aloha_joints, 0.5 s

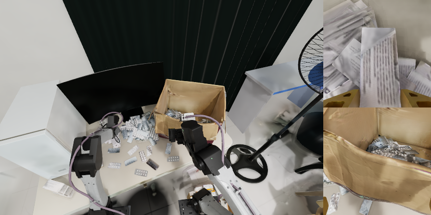R joints 23 51 66 -47 18 13, 270 -168 324, 85 4 -52, 4 -100 -2, 94. L joints -2 116 71 -10 -25 -33, 483 287 48, 53 41 -74, 63 -78 2, 35. Camera -94 -46 875, 68 -4 -73, -9 -100 -2
[-0.031, 2.021, 1.238, -0.174, -0.433, -0.575, 0.37, 0.408, 0.896, 1.145, -0.828, 0.312, 0.219, 1.00]

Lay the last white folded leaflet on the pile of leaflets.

[-0.031, 2.014, 1.226, -0.160, -0.465, -0.586, 0.31, 0.408, 0.896, 1.145, -0.828, 0.312, 0.219, 1.00]
